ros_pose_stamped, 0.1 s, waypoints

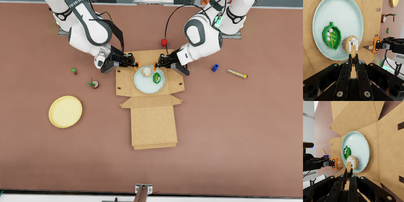R 354 -70 98, 2 73 -68, -2 -68 -73, 10. L 351 54 94, -3 -74 -67, -1 -67 74, 10. Camera 838 29 927, -32 -1 -95, -2 100 0
right_pose: {position: {x: 0.3537, y: -0.0704, z: 0.0976}, orientation: {x: -0.917, y: 0.010, z: -0.004, w: 0.399}}
right_gripper: {position: 0.0104}
left_pose: {position: {x: 0.3508, y: 0.0536, z: 0.0940}, orientation: {x: 0.914, y: -0.012, z: -0.009, w: 0.406}}
left_gripper: {position: 0.0100}

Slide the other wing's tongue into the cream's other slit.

right_pose: {position: {x: 0.3548, y: -0.0574, z: 0.0829}, orientation: {x: -0.924, y: 0.006, z: -0.003, w: 0.382}}
right_gripper: {position: 0.0000}
left_pose: {position: {x: 0.3564, y: 0.0468, z: 0.0835}, orientation: {x: 0.924, y: -0.006, z: -0.006, w: 0.382}}
left_gripper: {position: 0.0001}
